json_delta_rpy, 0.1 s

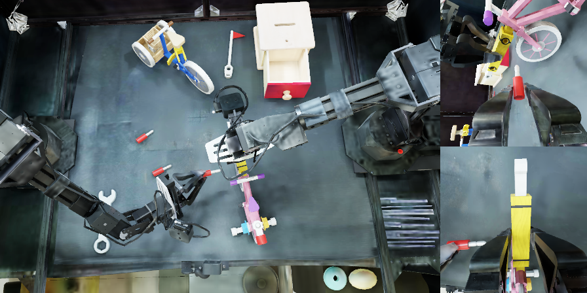R -52 -72 113, 19 4 -98, 22 -98 1, 21. L -102 18 93, 53 -82 -23, -42 -2 -91, 13. Camera -290 -27 914, 30 0 -95, -3 -100 -1

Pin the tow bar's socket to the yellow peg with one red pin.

{"right": {"grip": 0.00}, "left": {"position": {"x": -0.2, "y": -2.5, "z": 2.3}, "rotation": {"roll": 0.3, "pitch": -4.0, "yaw": -0.2}, "grip": 0.00}}
